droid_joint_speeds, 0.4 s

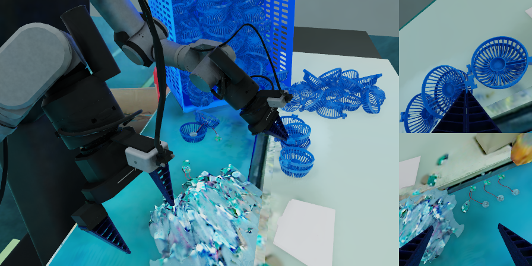R joints -17 -41 2 -138 -29 109 -37, 367 -297 198, 52 -13 -85, -35 -94 -7, 103. L joints -35 21 -25 -81 0 54 81, 579 164 85, 76 -3 -64, -35 -86 -37, 3. Camera 523 -622 599, -19 81 -55, 97 23 0

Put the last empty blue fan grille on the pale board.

[0.10, 0.00, 0.17, -0.12, 0.08, -0.21, -0.15, 0.40, 0.00, 0.00, 0.00, 0.00, 0.00, 0.00, -0.01, 0.71]
